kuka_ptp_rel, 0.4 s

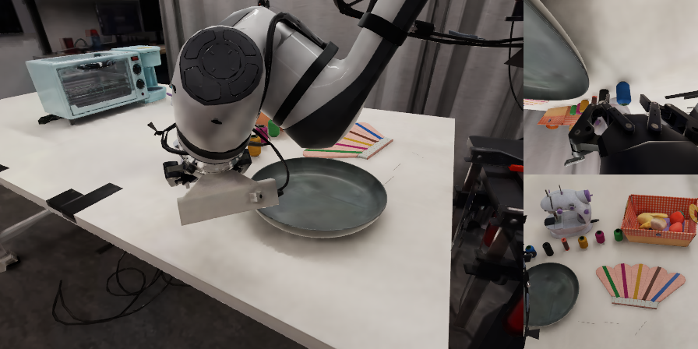R joints 35 51 -19 -100 -64 148 129, 686 119 43, 48 -52 -71, 74 67 0, 70. Camera 390 518 320, 36 -80 -49, -92 -39 -3

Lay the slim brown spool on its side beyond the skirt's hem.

PTP_REL {A1 -2.68, A2 -11.39, A3 1.62, A4 -9.53, A5 2.14, A6 1.63, A7 -8.06}
GRIP(39.9)
